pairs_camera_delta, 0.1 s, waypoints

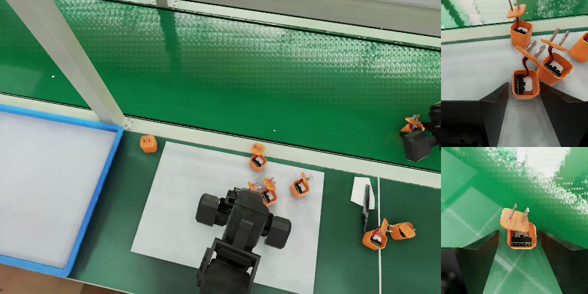R 482 -42 732, -25 -19 95, 91 -39 16, 55. L 59 127 660, 21 -34 92, 95 28 -11, 42. Camera 681, 0 -39 -92

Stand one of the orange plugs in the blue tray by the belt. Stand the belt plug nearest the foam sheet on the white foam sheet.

R: position x=+1 y=+0 z=+3 rotation rx=+0.1 ry=+0.2 rz=+0.2 grip=-36 | L: position x=+1 y=-1 z=+2 rotation rx=+0.1 ry=+0.2 rz=-0.3 grip=-24
